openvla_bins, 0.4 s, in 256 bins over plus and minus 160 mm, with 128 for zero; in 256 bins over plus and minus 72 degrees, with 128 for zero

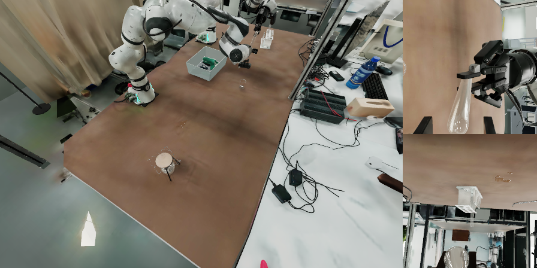R 339 -594 1118, 43 -47 77, -90 -31 32, 18. L 385 -725 1140, -38 92 -13, -25 -24 -94, 49. Camera 850, -1 -58 -81

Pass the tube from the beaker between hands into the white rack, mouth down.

128 128 128 128 128 128 0 128 128 128 128 128 128 143
